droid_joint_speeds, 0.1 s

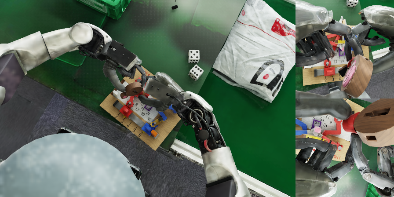R joints -53 -3 60 -58 -11 27 -3, 383 62 220, -56 71 -43, 80 60 -5, 20, tips 91 102 104, 39 135 132, 15 103 70, -4 109 76, -20 104 68. L joints -65 25 -69 -66 38 -49 6, 378 89 256, -75 -52 -40, -66 66 36, 51, tips 97 -99 97, 41 -158 135, 15 -102 70, -3 -112 70, -17 -107 70. Camera 141 -94 1157, 24 13 -96, 47 -88 0

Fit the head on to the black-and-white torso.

[0.00, 0.01, -0.01, 0.01, -0.01, 0.01, 0.02, 1.00, 0.000, 0.000, 0.000, 0.000, 0.000, 0.000, 0.000, 0.000, 0.000, 0.000, 0.000, 0.000, 0.000, 0.000, 0.000, 0.00, 0.00, 0.00, 0.01, -0.02, -0.01, -0.01, 0.96, 0.000, 0.000, 0.000, 0.000, 0.000, 0.000, 0.000, 0.000, 0.000, 0.000, 0.000, 0.000, 0.000, 0.000, 0.000]
